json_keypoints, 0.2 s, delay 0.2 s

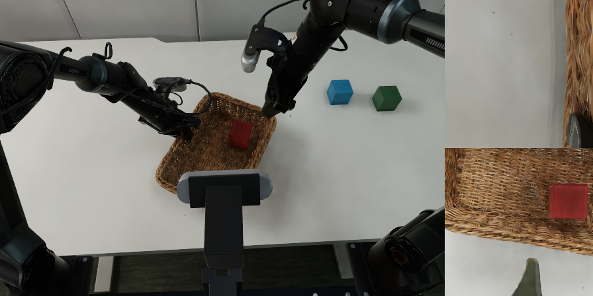R 279 -108 234, 8 29 -95, 95 -31 -2, 68. L 316 73 67, 5 -46 -89, -42 -82 39, 14. Camera -136 6 708, 54 -3 -84, -5 -100 0
{"right": {"points": [270.2, -142.9, 348.5, 237.4, -94.5, 234.9, 321.1, -121.5, 233.3]}, "left": {"points": [309.4, 127.6, 173.8, 308.7, 59.0, 73.9, 323.0, 86.8, 60.5]}}

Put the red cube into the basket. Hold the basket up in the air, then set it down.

{"right": {"points": [270.2, -142.9, 348.5, 237.1, -94.3, 234.8, 321.4, -121.5, 233.2]}, "left": {"points": [307.3, 129.6, 161.6, 298.8, 48.8, 67.4, 326.2, 102.8, 41.6]}}
